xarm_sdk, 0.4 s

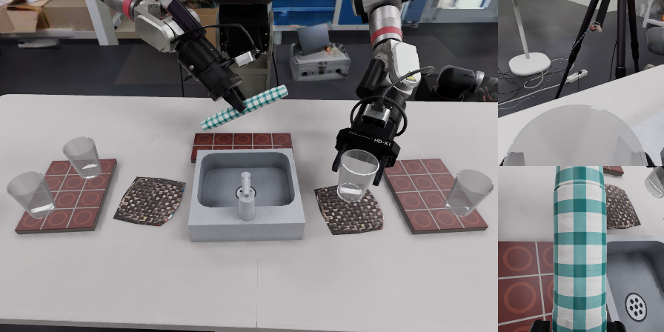R 117 1 135, 42 68 -60, 89 -20 40, 32. L 357 231 150, 86 -45 -26, -46 -89 0, 66. Camera 811 32 600, -72 -1 -69, -2 100 0
right.set_servo_cartesian([116.8, 0.5, 134.7, 146.2, -43.5, 102.2])
right.set_gripper_position(308)
left.set_servo_cartesian([357.4, 231.3, 149.7, -179.7, -75.0, -27.8])
left.set_gripper_position(637)

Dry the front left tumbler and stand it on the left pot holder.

right.set_servo_cartesian([117.2, -0.4, 110.8, 161.0, -33.9, 95.5])
right.set_gripper_position(0)
left.set_servo_cartesian([356.9, 230.4, 131.3, -179.9, -75.2, -27.8])
left.set_gripper_position(237)
